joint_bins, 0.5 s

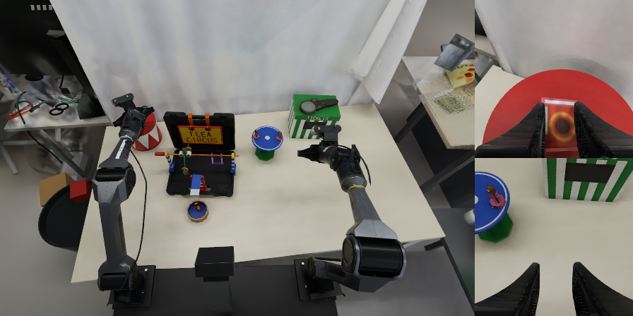R joints -12 78 -58 6 35 -8, 368 -334 233, 64 -2 -77, -3 -100 0, 26. L joints 1 137 -120 37 37 -50, 633 373 161, 67 37 -64, 48 -88 0, 23. Camera -112 -33 950, 54 -3 -84, -5 -100 0

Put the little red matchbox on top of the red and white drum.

128 128 128 128 128 128 68 127 129 132 133 124 122 54
